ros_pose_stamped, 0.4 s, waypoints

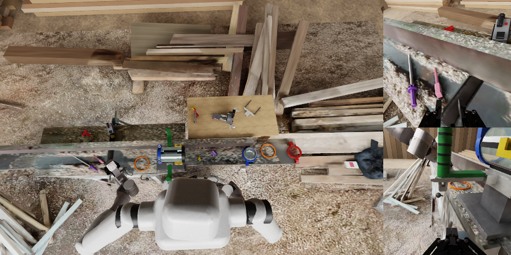R 156 43 38, 23 97 -11, 97 -22 6, 0. L 275 513 48, 63 66 -41, 64 -74 -21, 27. Camera 55 -8 1349, 32 0 -95, -3 -100 -1
right_pose: {position: {x: 0.1557, y: 0.0433, z: 0.0384}, orientation: {x: -0.571, y: -0.480, z: -0.534, w: 0.399}}
right_gripper: {position: 0.0000}
left_pose: {position: {x: 0.2752, y: 0.5133, z: 0.0477}, orientation: {x: -0.804, y: -0.240, z: -0.472, w: 0.272}}
left_gripper: {position: 0.0272}

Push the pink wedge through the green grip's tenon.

right_pose: {position: {x: 0.1555, y: 0.0434, z: 0.0383}, orientation: {x: -0.570, y: -0.480, z: -0.535, w: 0.398}}
left_pose: {position: {x: 0.2729, y: 0.5506, z: 0.0364}, orientation: {x: -0.784, y: -0.368, z: -0.453, w: 0.212}}
left_gripper: {position: 0.0261}
